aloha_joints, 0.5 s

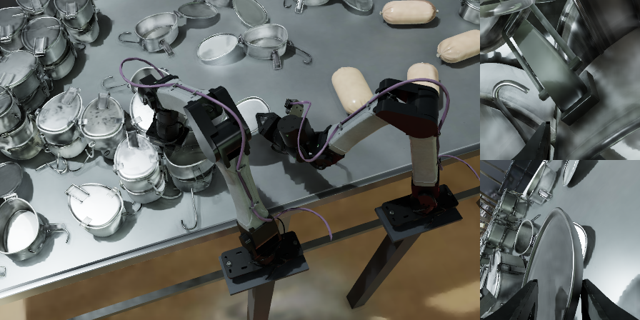R joints 56 110 47 41 40 70, 344 104 152, 92 25 -29, -8 -62 -78, 28. L joints 20 117 87 -59 -8 55, 357 381 98, -3 14 -99, -57 -81 -10, 10. Camera -392 412 1149, 52 -17 -83, -31 -95 0
[0.347, 2.044, 1.526, -1.028, -0.142, 0.960, 0.11, 0.985, 1.923, 0.821, 0.712, 0.691, 1.216, 0.32]

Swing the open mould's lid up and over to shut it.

[0.346, 2.047, 1.514, -1.030, -0.137, 0.966, 0.00, 1.100, 1.960, 1.030, 0.793, 0.892, 0.651, 0.19]
